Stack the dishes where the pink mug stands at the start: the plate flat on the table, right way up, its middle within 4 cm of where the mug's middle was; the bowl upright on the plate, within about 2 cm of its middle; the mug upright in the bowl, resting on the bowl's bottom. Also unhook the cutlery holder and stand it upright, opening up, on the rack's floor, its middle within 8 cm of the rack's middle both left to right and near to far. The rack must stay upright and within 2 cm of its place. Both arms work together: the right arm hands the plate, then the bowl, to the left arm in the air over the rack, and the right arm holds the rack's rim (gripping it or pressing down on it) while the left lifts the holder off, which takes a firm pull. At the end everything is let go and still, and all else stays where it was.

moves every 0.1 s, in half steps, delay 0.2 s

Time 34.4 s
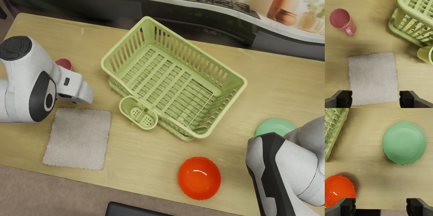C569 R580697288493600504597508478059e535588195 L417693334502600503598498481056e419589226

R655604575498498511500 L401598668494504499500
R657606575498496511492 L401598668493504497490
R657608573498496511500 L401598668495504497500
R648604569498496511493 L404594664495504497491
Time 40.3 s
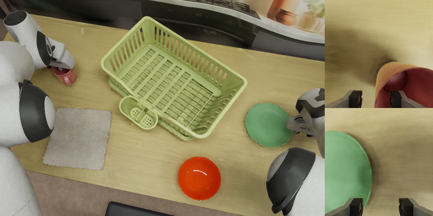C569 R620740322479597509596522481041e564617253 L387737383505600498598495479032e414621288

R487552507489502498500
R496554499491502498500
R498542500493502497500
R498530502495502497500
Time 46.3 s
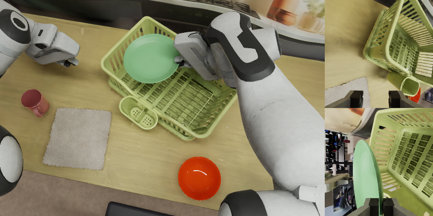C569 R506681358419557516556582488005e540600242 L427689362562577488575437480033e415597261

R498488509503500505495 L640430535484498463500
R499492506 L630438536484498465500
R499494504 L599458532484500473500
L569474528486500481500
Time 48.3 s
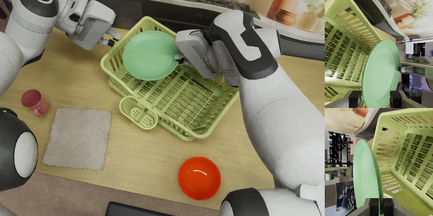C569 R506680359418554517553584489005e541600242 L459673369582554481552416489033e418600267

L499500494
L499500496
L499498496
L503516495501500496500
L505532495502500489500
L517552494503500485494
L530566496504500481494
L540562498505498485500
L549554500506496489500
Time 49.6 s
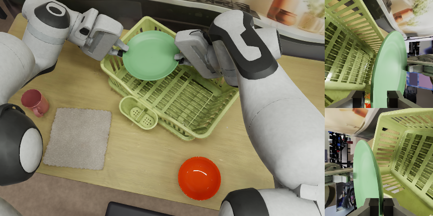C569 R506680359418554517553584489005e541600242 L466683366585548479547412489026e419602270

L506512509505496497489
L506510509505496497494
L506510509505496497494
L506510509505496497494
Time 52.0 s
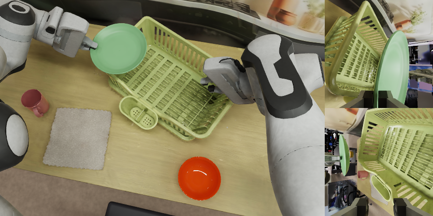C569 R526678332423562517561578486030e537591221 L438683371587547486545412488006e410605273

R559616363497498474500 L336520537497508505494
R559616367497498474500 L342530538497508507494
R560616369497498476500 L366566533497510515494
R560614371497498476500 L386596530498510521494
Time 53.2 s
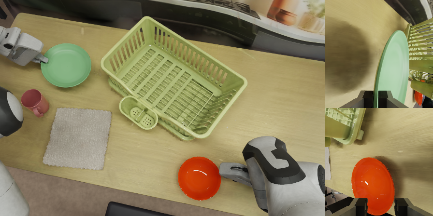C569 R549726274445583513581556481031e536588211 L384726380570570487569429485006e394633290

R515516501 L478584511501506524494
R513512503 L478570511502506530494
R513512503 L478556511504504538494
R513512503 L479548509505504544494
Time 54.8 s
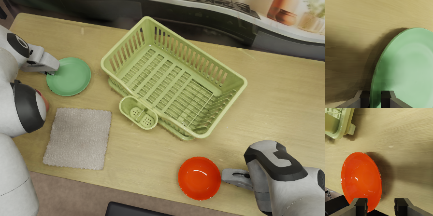C569 R552729273447584511582555483031e539589214 L378750383540591492589460480012e402638296

L499500496
hold
hold
hold
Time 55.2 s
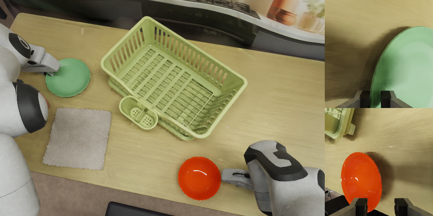C569 R552729273446584511582555483031e539589214 L377750382537593491591462481012e403637296

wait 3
R490514500 L500502502500500500514
R480532502 L500502502500500500510
R466556505 L500502502500500500510
R457578509 L501500504
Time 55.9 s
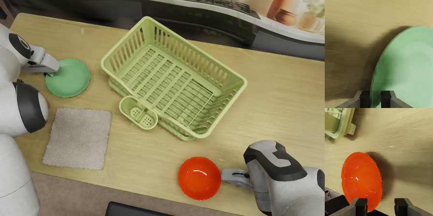C569 R551729273447584511582554483031e539589216 L377750382536593491591462481025e403637296

R455586510 L497488507
R457586511 L493478508
R470570513 L486448509501500496500
R479556517 L476418511501500494500
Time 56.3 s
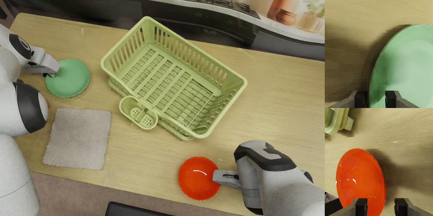C569 R545737273447584512582554482031e541591222 L377750382536593491591463481022e403636296

R489540517 L473376510498500482506
R493528516 L473344506494500473506
R497520513 L474336503493500467509
R497516513 L476338503492500465506
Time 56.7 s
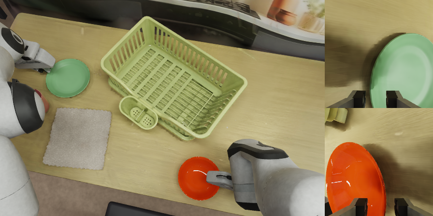C569 R543742274447584511582554482031e543594229 L374738383540591491589459481028e401633294

R496516511 L487376505493500469505
R496514509 L493410508497500474500
R497512505 L502450510498500482500
R500508502 L508474509499500486500
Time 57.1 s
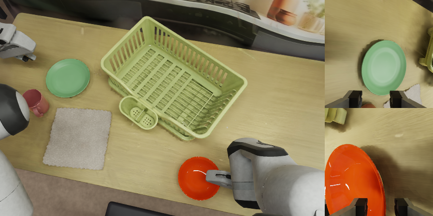C569 R542744275447584511582554483031e544595230 L370717383551585488583447483033e397630290

L510486508499500488500
L508490509499500488500
R504496499 L506490509500500490500
R502494500 L504490507500500490500
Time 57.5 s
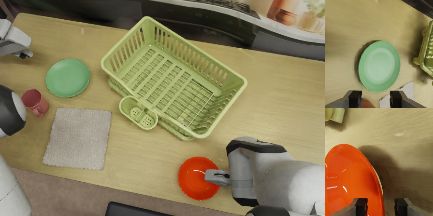C569 R542745275447584511582555483031e545596232 L370716383553584487582446483033e395630290

R500496500 L500492508500500492500
R500496500 L499496506
R500496498 L499498504
R500496498
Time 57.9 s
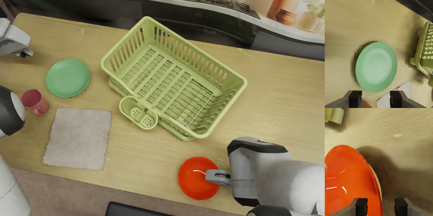C569 R542745275447584511582555482031e545596232 L371714383556582487580443483033e394631290

R500496498
R500496498
R500496498
R500496498
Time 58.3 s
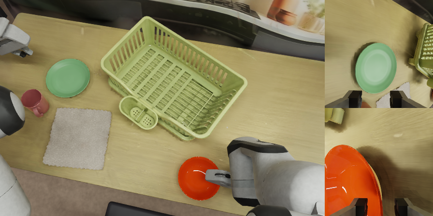C569 R542745275447584511582555482031e545596232 L371714384557581487580442483033e394632290

R500496498
R500496498500500500469 L509496496
R500496498500500500469 L520492496
R500496498500500500483 L547478490
R497498497500500500495 L572466485
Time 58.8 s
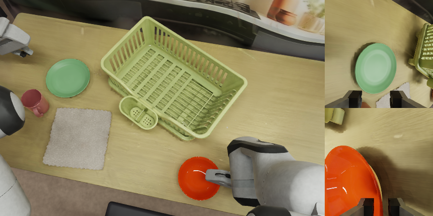C569 R542745276447584512582555483004e545596232 L371714384557581487579442483033e394631290

R497498497500500500495 L597454475
R498500498 L612446468
R498482500 L617444463
R498462500 L618444457503496503500
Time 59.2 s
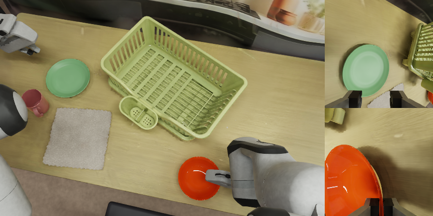C569 R542745275447584512582554483004e544595231 L382710384558580485578441482033e398627289

R498416500 L615446453503496503500
R498376500 L614448451503496503500
R500338498 L612450451503496503500
R501314494 L612452451503496503500
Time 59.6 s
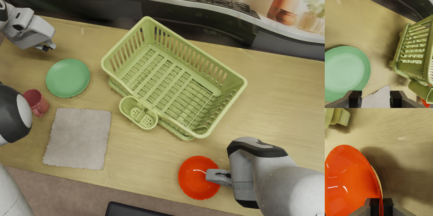C569 R542738276446584511582555484004e540592222 L400701382558580485578441482033e406617284

R500306490 L610454452505496505500
R497306488500504498496 L610454452505496505500
R490326500 L610454452505496503500
R484344514 L608454452503496503500
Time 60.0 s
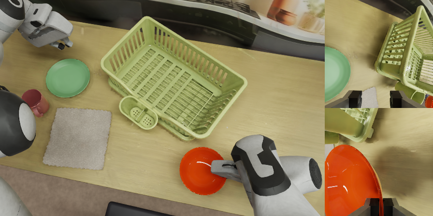C569 R542711278445583511581556485004e527588198 L417693379557581485579441482033e412609277

R476372542498504500496 L607456455503496503500
R469394566 L607456455505496505500
R457424597 L605456457505496505500
R446446620494500501496 L605456455505496503500
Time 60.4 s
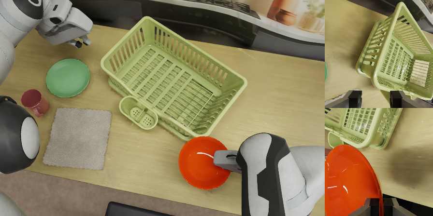C569 R539690282446583514581556484004e517591182 L435686376557580485579441482033e418603271

R433470645493500504496 L605456455505496503500
R426488669493500506496 L603458457505496503500
R423504686493502506496 L598462459505496503500
R421514695493502508496 L590466462505496503500
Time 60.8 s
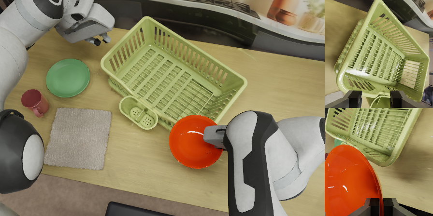C569 R530681297448584514583554485004e520590188 L452678372557581485579441482033e422599266

R422516699493502508496 L567476467505496503500
R420516701494502509496 L545484472505496503500
R423516703495504507496 L522496477505496503500
R425518702495502505496 L504504481505496503500
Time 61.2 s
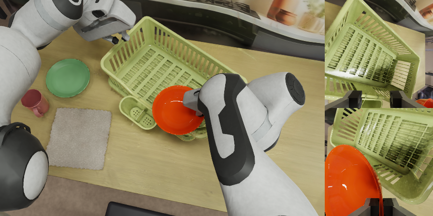C569 R518681321447584513583554485004e527589207 L465672369557581485579441482033e425597262

R429518693495502503496 L498508482505496503500
R431518686495502503496 L496508482505496503500
R447518652 L496508482505496503500
R461518623 L496506482505496503500
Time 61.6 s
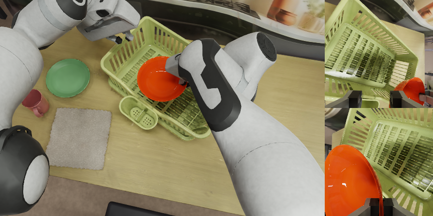C569 R507681344446583512582555485004e533592226 L466672369557581485579441482033e425597261

R477518583 L498506482
R487514556 L499506484
R493512536 L500506490
R496510528 L499504496
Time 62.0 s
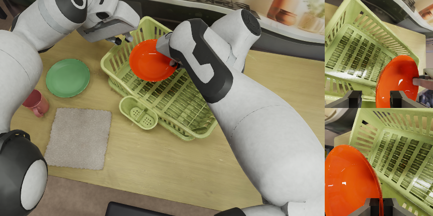C569 R503682356445583512581556484004e536597238 L466672368556582487580442482033e425596260

R494510522
R494510522 L499502504
R496510519 L499502504
R497508515 L501500504
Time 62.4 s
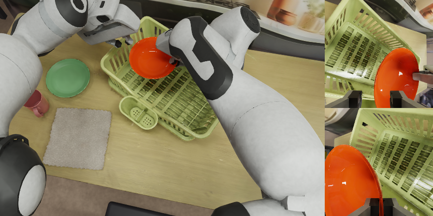C569 R503682358445583511581556484004e536598240 L466672366556582488580443483033e425595258

R502506510 L501500504
R503502505 L501500504
L501500504
R502498498 L501500504
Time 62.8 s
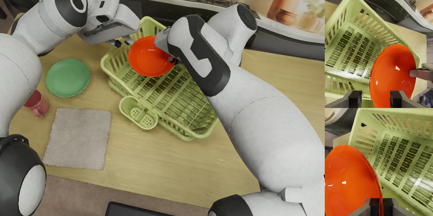C569 R502684360445583511581556483004e537600242 L466672366556582488580443483033e425595258

R499498496 L501500504
R499498496 L501500504
R501498496 L501500504
R501498496 L501500504
R501498496 L501500504
R501498496 L501500504
R501498496
R501498496
R501498496
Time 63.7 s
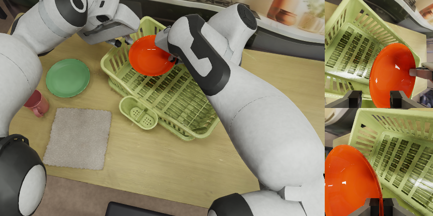C569 R502684360445583511581556483004e537600242 L466672367556582488580443482033e425595258

R501498496
R501498496
R501498496
R501500494
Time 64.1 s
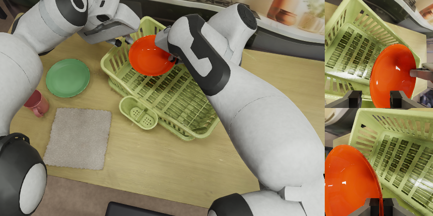C569 R502683360445583512581556483004e537600242 L466672367556582488580443482033e425596259

R501500496
R501502496
hold
hold
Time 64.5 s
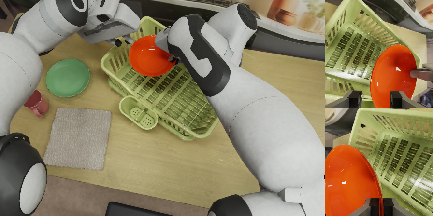C569 R502683360445583511581556483004e536600242 L466672367556582488580443482033e425596259

hold
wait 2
L507522494498500498495
L514544489498500498495
L525564484
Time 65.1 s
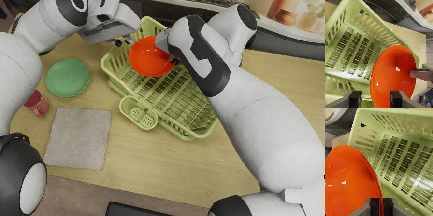C569 R503683359446583511581556483004e536599242 L466672367556582487580442482032e426596259

L533574483
L530564487
L525550493
L515530495504496501473
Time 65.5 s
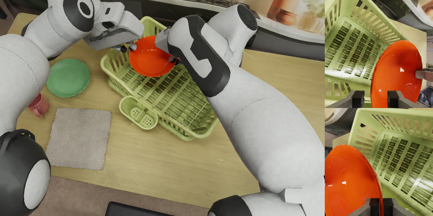C569 R503683359446583511581556483004e536599242 L470681365557581484579441483027e426597261

L505516497504496501473
L502510498504496501488
R494500499 L503506495504498501495
R494500501 L503506495504498501495
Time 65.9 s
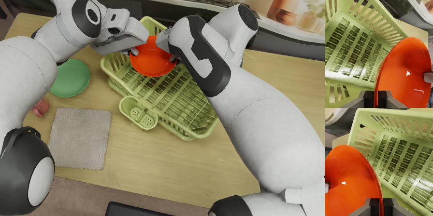C569 R503683360446583512581555482004e536599242 L471684365557581484579441483005e427598262

R494500501 L503506495504498501495
R494500501500500500525 L503504495
R494500501500500500525 L503502495
R494500501500500500521 L501498494
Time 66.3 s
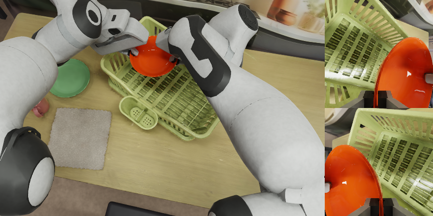C569 R503683359446583512581555482006e536599242 L472684365557581485579441483005e427597262

L497494497
L493492497
R504500501 L492492500
R504500501 L494496499
